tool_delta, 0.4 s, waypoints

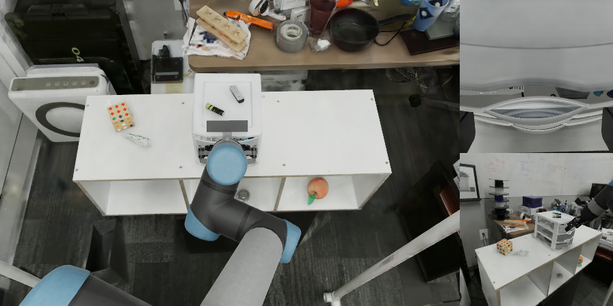R -9 915 489, -1 83 56, 100 0 1, 85. Camera 1053, 0 89 46, 100 0 0

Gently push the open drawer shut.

R502500501500500500499
